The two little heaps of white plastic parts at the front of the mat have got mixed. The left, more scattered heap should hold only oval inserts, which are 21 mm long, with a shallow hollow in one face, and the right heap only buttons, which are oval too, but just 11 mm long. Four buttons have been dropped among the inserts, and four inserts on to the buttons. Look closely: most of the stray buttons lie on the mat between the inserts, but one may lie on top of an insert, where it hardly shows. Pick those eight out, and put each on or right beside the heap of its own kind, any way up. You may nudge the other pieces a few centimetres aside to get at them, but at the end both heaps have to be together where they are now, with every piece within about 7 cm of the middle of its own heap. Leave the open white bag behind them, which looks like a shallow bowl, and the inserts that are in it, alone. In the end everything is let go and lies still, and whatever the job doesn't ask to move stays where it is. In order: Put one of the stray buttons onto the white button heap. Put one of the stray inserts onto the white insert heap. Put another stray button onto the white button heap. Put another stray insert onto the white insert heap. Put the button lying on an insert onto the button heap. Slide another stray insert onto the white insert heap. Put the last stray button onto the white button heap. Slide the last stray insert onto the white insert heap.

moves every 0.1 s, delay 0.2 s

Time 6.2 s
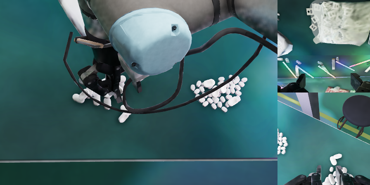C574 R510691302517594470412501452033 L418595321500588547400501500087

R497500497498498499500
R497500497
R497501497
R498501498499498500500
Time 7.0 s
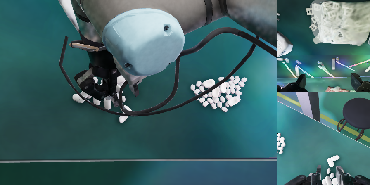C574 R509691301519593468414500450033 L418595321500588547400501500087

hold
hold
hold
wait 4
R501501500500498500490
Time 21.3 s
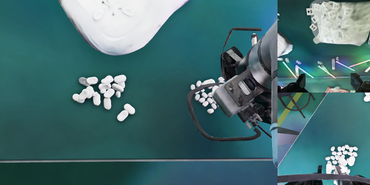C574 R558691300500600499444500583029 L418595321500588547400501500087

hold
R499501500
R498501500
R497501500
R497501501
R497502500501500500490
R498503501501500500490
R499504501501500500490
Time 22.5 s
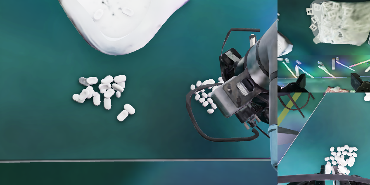C574 R557692301500600500444500583019 L418595321500588547400501500087

R499504500
R500504500
R500503500
R500503500
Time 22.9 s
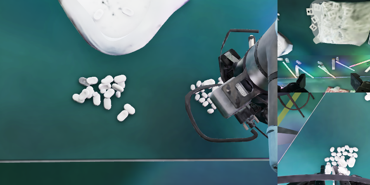C574 R557693301500600500444500583019 L418595321500588547400501500087

R500502500
R500502500
R500502500
R500502500
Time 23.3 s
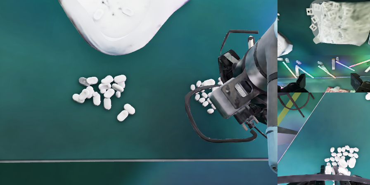C574 R557694301500600500444500583019 L418595321500588547400501500087

R500502500500500500481
R499501500500500500481
R499501500500500500481
hold
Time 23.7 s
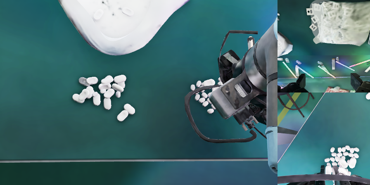C574 R557694301500600500444500583019 L418595321500588547400501500087

R500500500500500500490
R500500500500500500490
R500500500500500500490
hold
R500494500
R500489500
R497487499500497500490
R495485500500493500490
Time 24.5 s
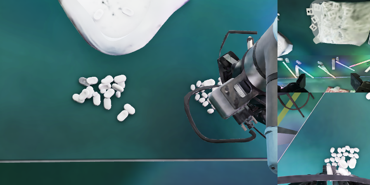C574 R557694300500600500444500583011 L418595321500588547400501500087

R489488499500489500490
R484492498500485500490
R480495497500482500490
R482497497500484500490
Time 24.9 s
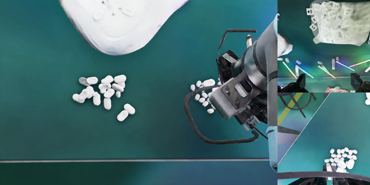C574 R555691300500600500439500579011 L418595321500588547400501500087

R481498497500483500490
R480499497500483500490
R479499497500482500490
R481499497500484500490
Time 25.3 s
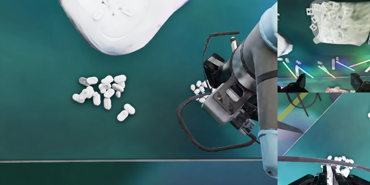C574 R551691299500600500430500571011 L418595321500588547400501500087

R480499497500484500490
R480499497500483500490
R478499497500482500490
R481499498501484500490
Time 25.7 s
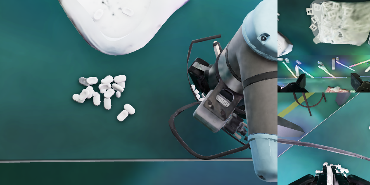C574 R546691298500600500421500561011 L418595321500588547400501500087

R480499498501483500490
R480499498501483500490
R478499497500482500490
R481499498500484500490
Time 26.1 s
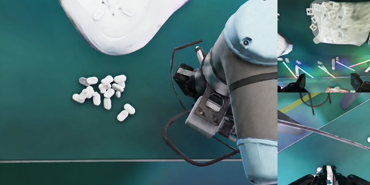C574 R541691298500600500413500549011 L418595321500588547400501500087

R480499497500483500490
R479499497500483500490
R478499497500482500490
R481499497500484500490
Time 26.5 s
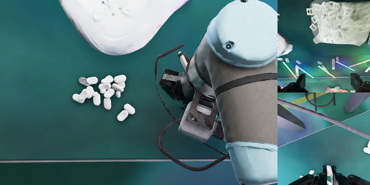C574 R537691297500600500407500536011 L418595321500588547400501500087

R480499498500483500490
R479499497500483500490
R478500497501482500490
R481500498501484500490
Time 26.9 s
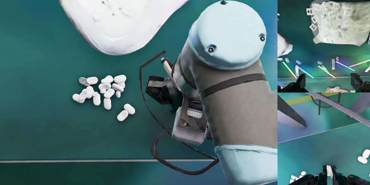C574 R532691296500600500403500523011 L418595321500588547400501500087

R480500498501483500490
R479499498500483500490
R478499497500482500490
R481499498500484500490
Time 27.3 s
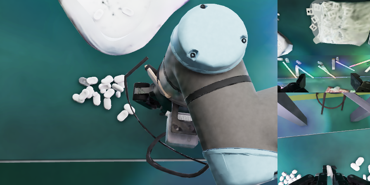C574 R526691295500600500400500507011 L418595321500588547400501500087

R480499497500483500490
R479499497500483500490
R478499496500482500490
R481499497500484500490
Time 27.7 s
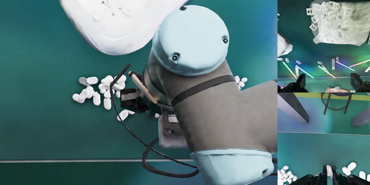C574 R522691295500600500400500495011 L418595321500588547400501500087

R480500497500483500490
R480500497500483500490
R479500497500483500490
R480499497500484500490
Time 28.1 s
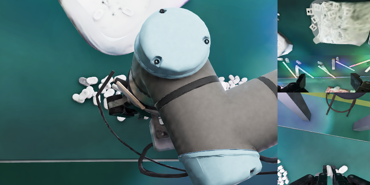C574 R517691294500600500402500479011 L418595321500588547400501500087

R481499497500485500490
R482499498500486500490
R484499498500487500490
R485499498500488500490
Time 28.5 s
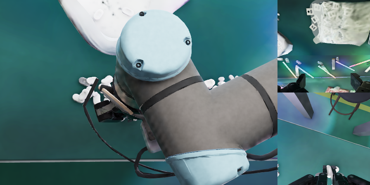C574 R512691293500600500405500468011 L418595321500588547400501500087

R486499498500489500490
R488500498500490500490
R490500499500492500490
R492501499500493500490
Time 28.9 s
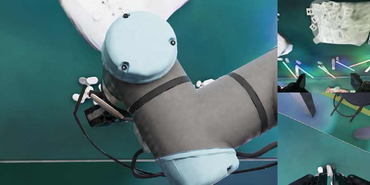C574 R509691293500600500409500459011 L418595321500588547400501500087

R492501500500493500490
R493502500500493501490
R493502500500494501490
R493502500500494501490
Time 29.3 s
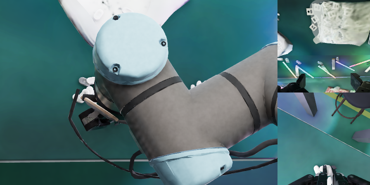C574 R507691292500600500412500453011 L418595321500588547400501500087

R494502500501495500490
R494502500501495500490
R495501500501496500490
R496502501500496500490
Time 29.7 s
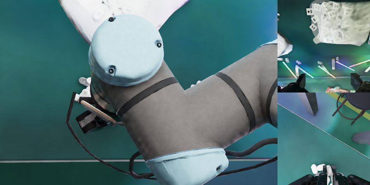C574 R505692292500600500414500449011 L418595321500588547400501500087

R497502501500496500490
R497503501500496500490
R498503501500496500490
R498503501500497500490
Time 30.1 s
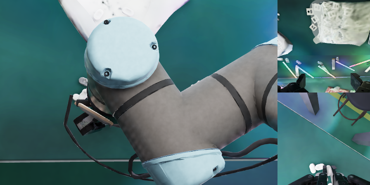C574 R504692292500600500416500446011 L418595321500588547400501500087

R498503501500497500490
R498503501500497500490
R498503501500496500490
R498503501500497500490
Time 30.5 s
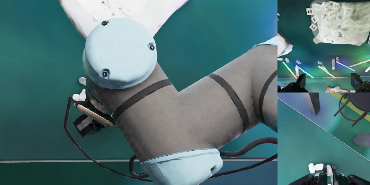C574 R504693292500600500417500444011 L418595321500588547400501500087

R498502501
R499502501
R499501501501499501514
R499501501501499501507
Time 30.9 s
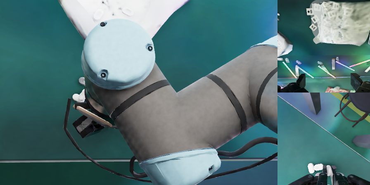C574 R504694292500600499419500442011 L418595321500588547400501500087

R500501501501499500507
R500501500500500500507
hold
hold
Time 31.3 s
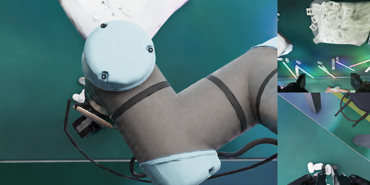C574 R504694292500600500419500441018 L418595321500588547400501500087

hold
hold
R500495501
R500491501
R501488503500500500510
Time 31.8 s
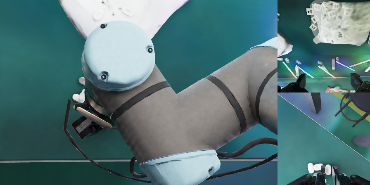C574 R504694292500600500419500441018 L418595321500588547400501500087

R502487506500500500510
R504490509500501500510
R505493511501501500510
R506495512
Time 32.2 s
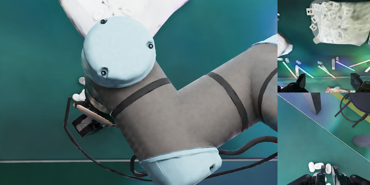C574 R504692292500600500419500441021 L418595321500588547400501500087

R506497512
R506498511
R505498510500501501500
R504498510
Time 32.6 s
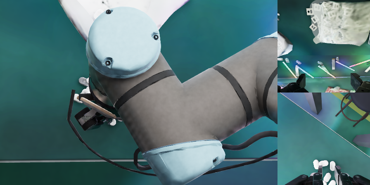C574 R505691295501600500419500442028 L418595321500588547400501500087

R504498509
R503499507
R503499506
R502500506
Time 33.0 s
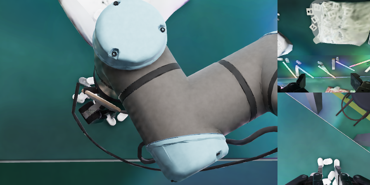C574 R507691297500600500418500443028 L418595321500588547400501500087

R502500505
R502501505
R502501505
R502501505
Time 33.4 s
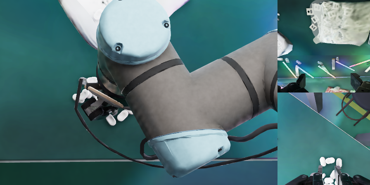C574 R507691298500600500418500443028 L418595321500588547400501500087

R502500505501501500500
R502500505
R501500505
R501500504
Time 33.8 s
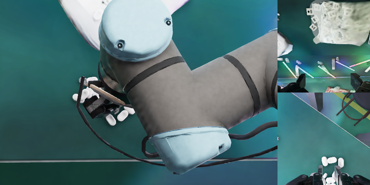C574 R508691299500600500418500443028 L418595321500588547400501500087

R501501504
R501502504
R501502503
R501503503
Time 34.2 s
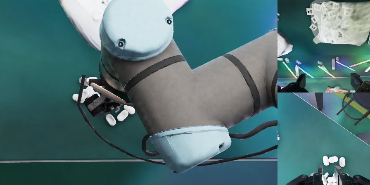C574 R508692300500600500418500443028 L418595321500588547400501500087

R501503503
R501502502
R501501501
hold
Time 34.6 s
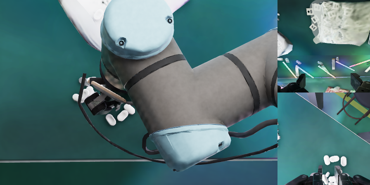C574 R509692300500600500417500444028 L418595321500588547400501500087

hold
hold
R500501500500500500489
R500502500500500500489
R500503500500501500489
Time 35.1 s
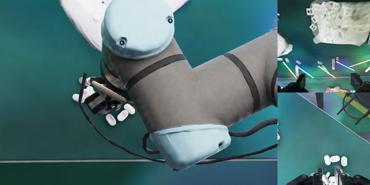C574 R509692300500600500418500443028 L418595321500588547400501500087

R501504500
R501504499
R500504500
R500504500
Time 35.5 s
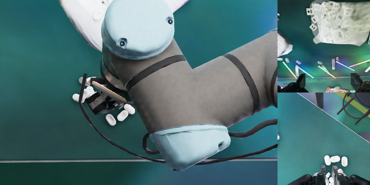C574 R509693300500600500417500444017 L418595321500588547400501500087

R500504500
R500504500
R500504500
R500503500
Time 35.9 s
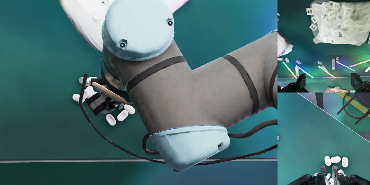C574 R509694300500600500417500444017 L418595321500588547400501500087

R500503500
R500502500
R500502499
hold
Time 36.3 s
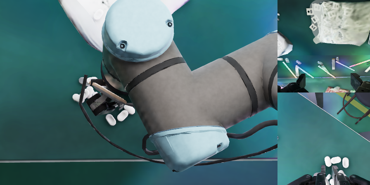C574 R509695301500600500417500444017 L418595321500588547400501500087

R500502499
R499502500
R499501501
R498501502
R498500502
R497500503
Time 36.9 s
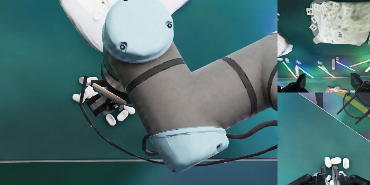C574 R509695300500600500417500444017 L418595321500588547400501500087

R497499504
R497499504
R497499504
R497499504
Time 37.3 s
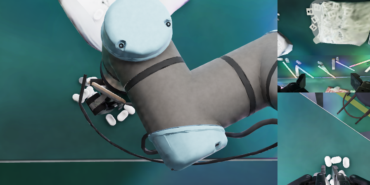C574 R509695301500600500417500444017 L418595321500588547400501500087

R497499503
R497500502
R497500502
R498500501
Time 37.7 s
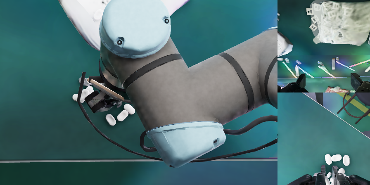C574 R508695302500600500417500444017 L418595321500588547400501500087

hold
hold
hold
hold
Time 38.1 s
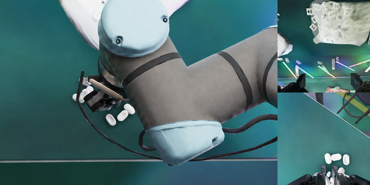C574 R508695302500600500417500444017 L418595321500588547400501500087

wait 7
R501500500500500500483
R501500500500500500483
R501500500500500500483
hold
R501500499500500500492
